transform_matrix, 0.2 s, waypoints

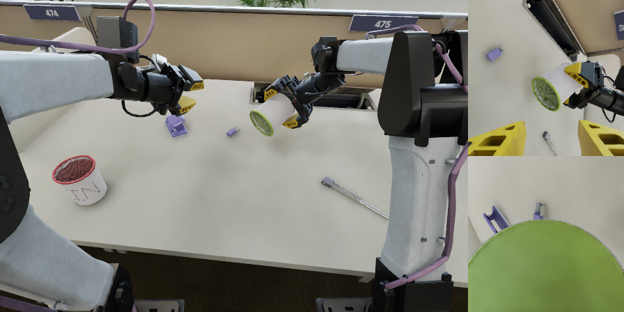R 496 -98 124, 27 65 -70, -36 -61 -71, 83. L 407 119 228, 61 -65 -46, 11 -50 86, 38. Camera -89 33 505, 72 -1 -70, -1 -100 0
right matrix: 0.892 -0.361 0.272 0.496 -0.447 -0.610 0.655 -0.098 -0.070 -0.706 -0.705 0.124; gripper: 0.083
left matrix: 0.789 0.106 0.605 0.407 0.568 -0.501 -0.653 0.119 0.234 0.859 -0.456 0.228; gripper: 0.038

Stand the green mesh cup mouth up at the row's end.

right matrix: 0.786 -0.606 0.125 0.493 -0.420 -0.374 0.827 -0.031 -0.454 -0.702 -0.548 0.132; gripper: 0.077
left matrix: 0.804 0.072 0.590 0.416 0.563 -0.411 -0.717 0.107 0.191 0.909 -0.372 0.237
